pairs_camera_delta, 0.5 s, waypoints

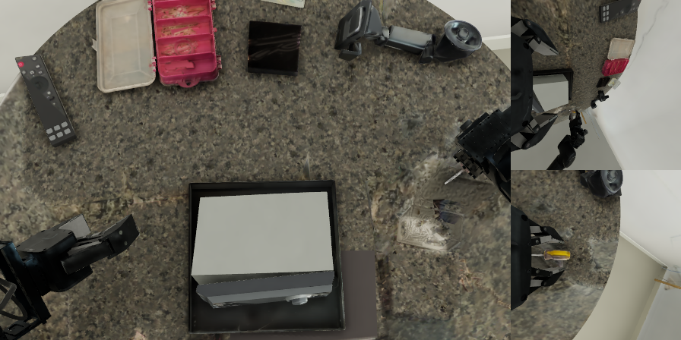R 350 -21 938, 25 11 96, 62 75 -25, 49. L -175 61 768, 62 -44 65, 71 -4 -70, 107. Camera 910, 0 -31 -95

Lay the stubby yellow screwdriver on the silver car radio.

R: position x=+1 y=+1 z=+9 rotation rx=-0.1 ry=-0.3 rz=-0.4 grip=-40 | L: position x=+0 y=+0 z=+0 rotation rx=+0.0 ry=+0.1 rz=-0.1
